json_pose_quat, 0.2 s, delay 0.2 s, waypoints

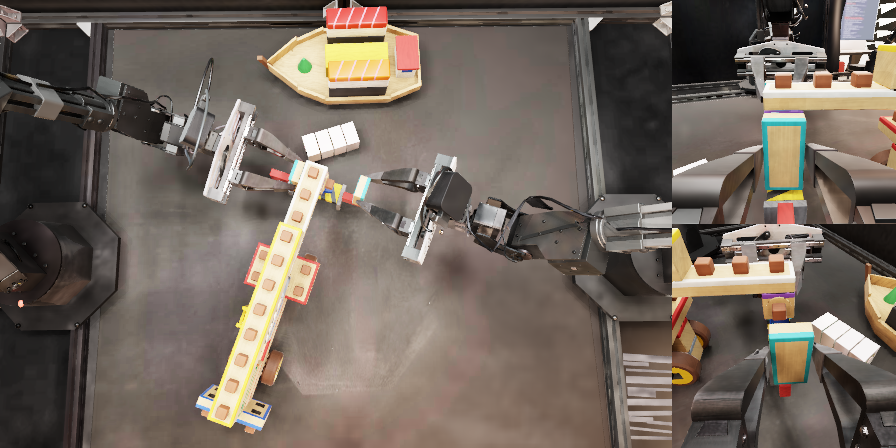R 93 -33 110, 35 90 -27, 93 -36 1, 30. L 126 78 94, -34 -94 -1, -94 34 -1, 30. Camera -29 15 697, 13 0 -99, -1 -100 0
{"right": {"position": [0.093, -0.033, 0.110], "rotation": [0.340, -0.655, -0.452, -0.502], "gripper": 0.030}, "left": {"position": [0.126, 0.078, 0.094], "rotation": [0.574, 0.404, -0.583, 0.408], "gripper": 0.030}}

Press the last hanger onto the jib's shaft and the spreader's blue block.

{"right": {"position": [0.093, -0.016, 0.111], "rotation": [0.351, -0.648, -0.449, -0.506], "gripper": 0.000}, "left": {"rotation": [0.574, 0.404, -0.583, 0.409], "gripper": 0.000}}
